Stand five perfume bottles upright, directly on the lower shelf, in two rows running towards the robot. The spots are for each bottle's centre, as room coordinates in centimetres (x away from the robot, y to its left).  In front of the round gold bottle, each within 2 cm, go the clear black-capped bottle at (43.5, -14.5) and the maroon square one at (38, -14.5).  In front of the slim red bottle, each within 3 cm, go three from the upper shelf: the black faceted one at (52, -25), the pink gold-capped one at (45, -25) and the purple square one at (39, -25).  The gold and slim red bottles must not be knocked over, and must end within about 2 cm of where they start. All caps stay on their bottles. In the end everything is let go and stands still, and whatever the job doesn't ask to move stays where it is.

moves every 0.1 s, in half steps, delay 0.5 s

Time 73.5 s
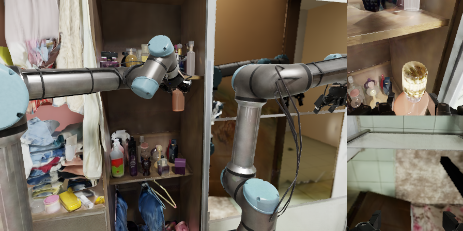C513 R687558508489587547403501475088 L508531485520558579597500475051

L516644660500486500490
L508692691500482500490
L502650645500486500490
L491702676500484500490
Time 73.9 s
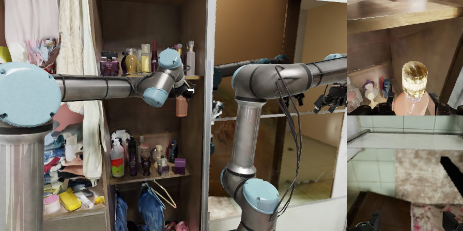C513 R687558508489587547403501475088 L513543502516558580598500480051

L490658634500488500490
L476706659500484500490
L478660619500488500490
L464698633500486500490
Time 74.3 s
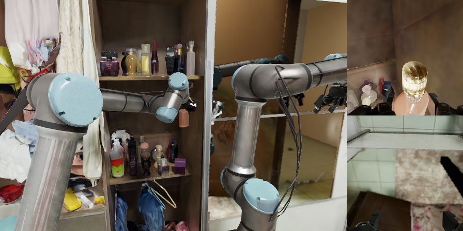C513 R687558508489587547403501475088 L516563524511558581599500486051

L452716634500484500490
L459676607500488500490
L456670597500488500490
L464632571500490500490
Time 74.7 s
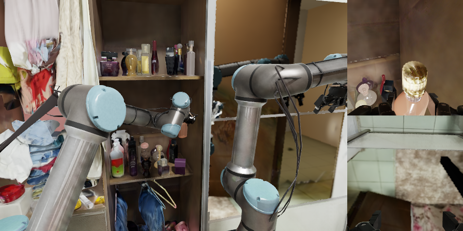C513 R687558508489587547403501475088 L515584542506558582600500492051

L474594548500494500490
L483560531
L490534517
L495518510
